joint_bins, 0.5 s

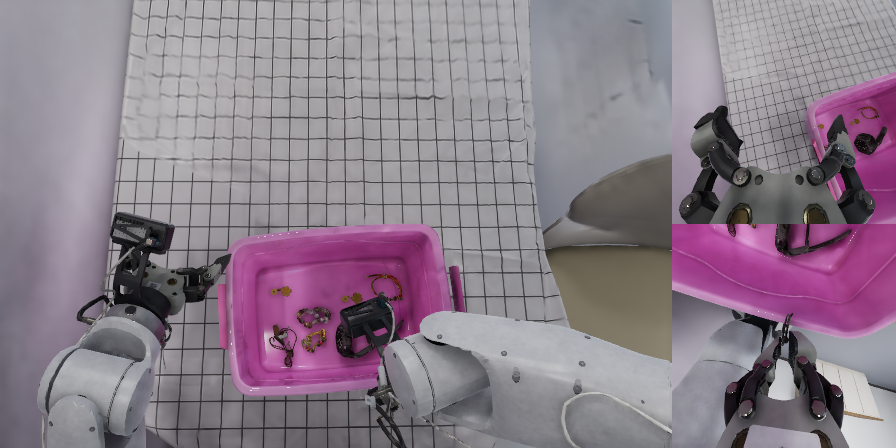R joints 32 -64 -39 -116 54 41 44, 262 -81 209, -18 7 -98, 40 -91 -14, 10. L joints 89 -85 -92 -126 78 -8 -65, 455 234 244, 79 -14 -60, -17 -99 0, 121. Camera 317 36 996, 24 -3 -97, 5 -100 4

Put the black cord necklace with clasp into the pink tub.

158 134 137 116 126 118 159 6 128 128 128 128 128 128 128 255
